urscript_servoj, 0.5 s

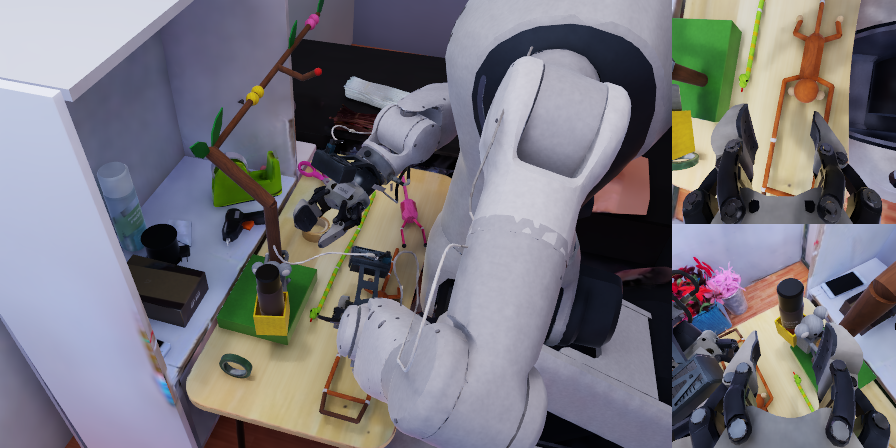R joints -75 -59 26 -118 -63 9 33, 315 123 245, 46 79 -40, 86 -51 -2, 56. L joints 80 -26 -15 -109 78 -6 -2, 218 146 93, 27 -66 -70, -96 -20 -19, 56. Camera 53 802 957, 22 -69 -69, -95 -30 0
servoj([-1.3151, -1.0336, 0.4599, -2.0524, -1.1043, 0.1540, 0.5830]) # right
rq_move(141) # right
servoj([1.3907, -0.4595, -0.2620, -1.9069, 1.3647, -0.1102, -0.0337]) # left
rq_move(142) # left

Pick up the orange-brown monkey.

servoj([-1.3212, -1.0081, 0.4720, -2.0767, -1.0805, 0.1427, 0.5836]) # right
servoj([1.3636, -0.6212, -0.2554, -1.9261, 1.4503, -0.2105, -0.3230]) # left
rq_move(143) # left
